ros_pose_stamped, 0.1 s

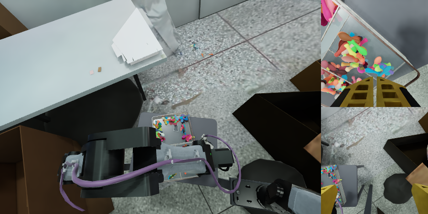R 278 -355 316, 49 -2 -87, 0 -100 2, 93. L 81 -82 -88, 1 -1 -100, -56 -83 0, 0. Camera 51 0 561, 37 11 -92, 13 -99 -7
right_pose: {position: {x: 0.2775, y: -0.3554, z: 0.3165}, orientation: {x: 0.968, y: 0.001, z: 0.251, w: 0.008}}
right_gripper: {position: 0.0930}
left_pose: {position: {x: 0.0808, y: -0.0825, z: -0.0883}, orientation: {x: 0.957, y: -0.290, z: 0.008, w: 0.004}}
left_gripper: {position: 0.0000}

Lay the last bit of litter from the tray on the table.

right_pose: {position: {x: 0.2775, y: -0.3555, z: 0.3166}, orientation: {x: 0.968, y: 0.001, z: 0.251, w: 0.009}}
left_pose: {position: {x: 0.1149, y: -0.0594, z: -0.0840}, orientation: {x: 0.967, y: -0.256, z: 0.003, w: -0.006}}
left_gripper: {position: 0.0003}
